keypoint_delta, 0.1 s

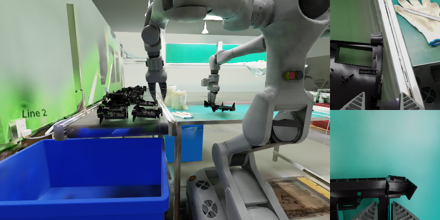R 354 203 1242, -4 100 6, -30 -7 95, 14. L -32 101 876, 7 85 52, 100 -4 -7, 41. Camera 242, 0 19 98, 100 0 0

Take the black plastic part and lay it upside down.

R494504496504498547515495520 L500501498502501499493499500
